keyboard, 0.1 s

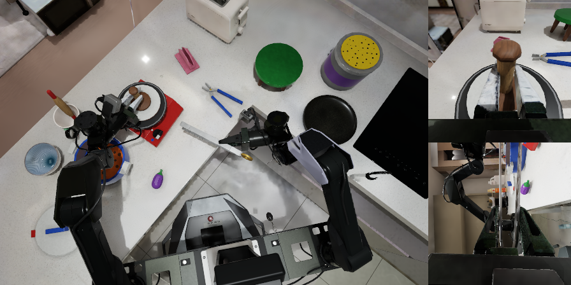R 30 814 187, -99 8 -14, 8 99 -5, 26. L -252 771 338, 51 18 84, 85 2 -52, 20. Camera 933, 0 97 23, 100 0 0

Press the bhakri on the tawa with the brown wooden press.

R> x1 L> a5 r12 w3 j1 x20
